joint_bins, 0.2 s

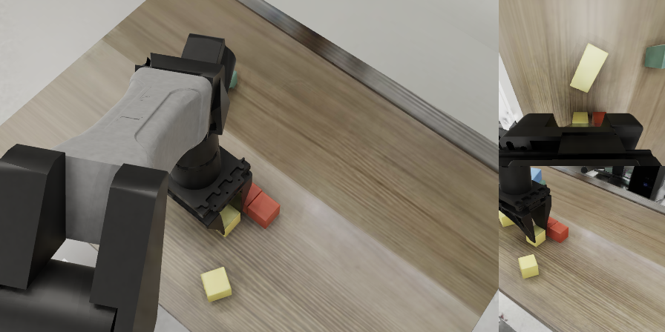R joints 29 97 57 -51 0 -61, 242 88 25, 0 -1 -100, 100 0 0, 27. Camera 49 -107 750, 33 28 -90, 64 -77 0

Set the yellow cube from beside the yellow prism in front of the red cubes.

128 121 130 124 128 130 144
